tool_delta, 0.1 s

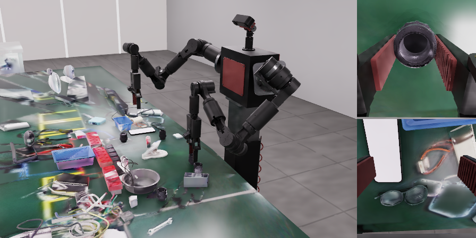R -259 704 2148, 1 100 -2, -35 3 93, 86. L 74 807 1651, 0 100 0, -35 0 94, 40. Camera 846, 0 34 94, 100 0 0

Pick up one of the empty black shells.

R503500499500500500500 L500501471499500500484
